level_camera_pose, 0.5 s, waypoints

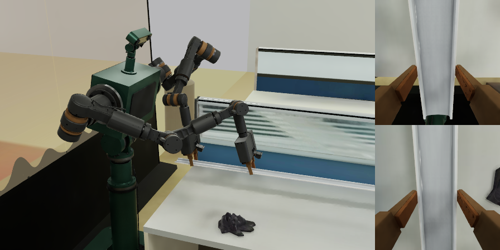R 270 806 1671, 27 96 -11, -34 -1 -94, 46. L 27 806 1753, 17 98 -5, -34 1 -94, 46. Base. Camera 939, 0 34 94, 100 0 0
R567702668527596489466499406046 L507701688517598495466501406046 B500500500

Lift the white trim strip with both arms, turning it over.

R567702667528595490467499406000 L507701688517598495466501406072
